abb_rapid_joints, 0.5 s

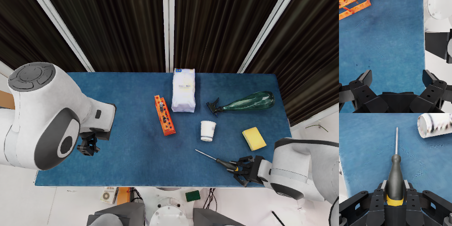R joints -13 11 -10 -162 81 136 145, 299 -264 24, 24 62 -75, 93 -36 0, 26. L joints -6 -40 5 -154 4 113 43, 326 249 304, -2 1 -100, -100 2 2, 85. Camera 183 15 879, 38 3 -92, 8 -100 0
T_ROB_R: MoveAbsJ [-13.2,10.5,-9.6,-162.3,80.8,135.7,145.4], vmax, fine, tool0;
T_ROB_R: g_MoveTo 26.0;
T_ROB_L: MoveAbsJ [-6.0,-40.1,4.8,-154.0,3.9,112.5,42.6], vmax, fine, tool0;
T_ROB_L: g_MoveTo 84.9;

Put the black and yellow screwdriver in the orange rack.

T_ROB_R: MoveAbsJ [-13.3,10.0,-9.7,-162.7,80.1,135.5,145.7], vmax, fine, tool0;
T_ROB_R: g_MoveTo 0.3;
T_ROB_L: g_MoveTo 85.0;
